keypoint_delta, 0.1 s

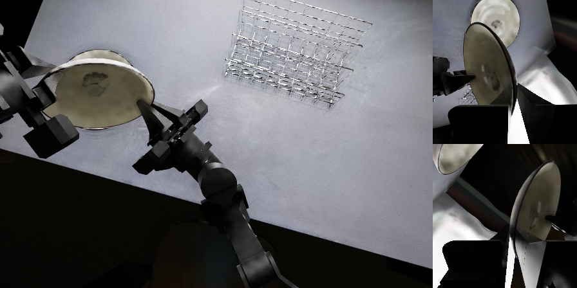R -125 596 182, -68 -28 68, -41 -63 -66, 4. L -231 476 190, 23 80 56, -50 -39 77, 5. Camera 742, 0 98 18, 100 0 0

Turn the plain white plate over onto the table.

R499499500511517517490485483 L500499499503503497498499504
